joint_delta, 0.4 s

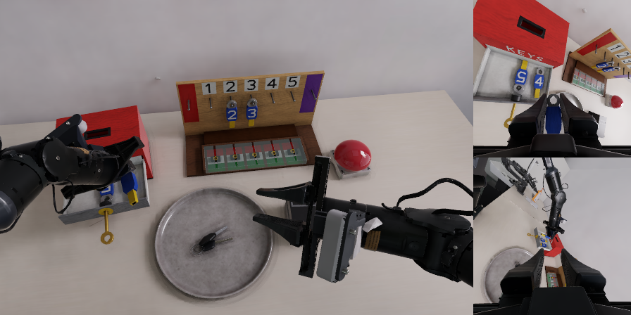R joints 17 68 -34 -71 -44 12, 239 -43 286, 42 89 -17, 69 -19 69, 31. L joints -10 95 -66 -16 35 -23, 411 203 177, 52 -23 -82, 30 -85 43, 24. Camera 14 24 698, 61 -7 -79, -12 -99 0

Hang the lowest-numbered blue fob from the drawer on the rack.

R506502495503503502501 L387420566230499317476
